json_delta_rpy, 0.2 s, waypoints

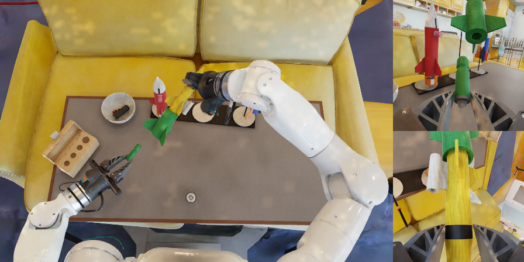R 547 28 543, 42 57 -71, 1 78 63, 30. L 371 226 342, 71 -70 -7, -70 -71 7, 17. Camera -14 3 1459, 41 0 -91, 5 -100 2

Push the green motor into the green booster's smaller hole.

{"right": {"position": {"x": 8.0, "y": 5.4, "z": 3.9}, "rotation": {"roll": 1.9, "pitch": 2.5, "yaw": -1.9}, "grip": 0.00}, "left": {"position": {"x": 22.8, "y": -25.1, "z": 27.6}, "rotation": {"roll": -3.8, "pitch": -5.9, "yaw": -2.7}, "grip": 0.00}}
